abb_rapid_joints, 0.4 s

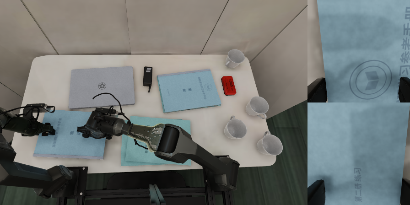R joints 70 143 -119 -1 61 74, 186 199 36, 3 20 -98, -6 -98 -21, 67. L joints 41 100 -45 -14 47 55, 200 428 43, 2 -20 -98, -6 -98 20, 68. Camera -8 1 864, 38 -6 -92, -4 -100 5
T_ROB_R: MoveAbsJ [70.1,142.8,-118.6,-0.8,61.4,73.7], vmax, fine, tool0;
T_ROB_R: g_MoveTo 66.9;
T_ROB_L: MoveAbsJ [40.8,100.4,-44.6,-13.9,46.9,55.4], vmax, fine, tool0;
T_ROB_L: g_MoveTo 67.6;

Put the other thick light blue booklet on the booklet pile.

T_ROB_R: MoveAbsJ [70.6,140.0,-121.6,-0.3,64.8,73.5], vmax, fine, tool0;
T_ROB_R: g_MoveTo 66.4;
T_ROB_L: MoveAbsJ [40.2,97.1,-46.5,-13.2,55.6,53.5], vmax, fine, tool0;
T_ROB_L: g_MoveTo 67.4;
